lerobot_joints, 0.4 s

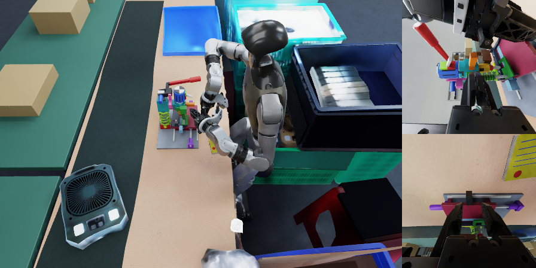R joints -76 -53 82 -38 -34 8 80, 211 -67 70, 25 0 -97, 4 100 1, 32. L joints -10 27 -9 -23 53 -35 -25, 258 -7 149, 53 -84 -10, -5 8 -100, 0. Camera 260 737 948, -3 -61 -79, -100 5 0
{"right_j1.pos": -76.2, "right_j2.pos": -52.6, "right_j3.pos": 81.9, "right_j4.pos": -38.4, "right_j5.pos": -33.6, "right_j6.pos": 7.6, "right_j7.pos": 79.9, "right_grip.pos": 39, "left_j1.pos": -10.1, "left_j2.pos": 26.5, "left_j3.pos": -9.0, "left_j4.pos": -23.0, "left_j5.pos": 53.4, "left_j6.pos": -35.2, "left_j7.pos": -25.2, "left_grip.pos": 0}

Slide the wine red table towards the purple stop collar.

{"right_j1.pos": -75.3, "right_j2.pos": -52.2, "right_j3.pos": 82.9, "right_j4.pos": -36.8, "right_j5.pos": -35.3, "right_j6.pos": 7.0, "right_j7.pos": 78.9, "right_grip.pos": 41, "left_j1.pos": -10.1, "left_j2.pos": 26.5, "left_j3.pos": -9.0, "left_j4.pos": -23.0, "left_j5.pos": 53.4, "left_j6.pos": -35.2, "left_j7.pos": -25.2, "left_grip.pos": 0}
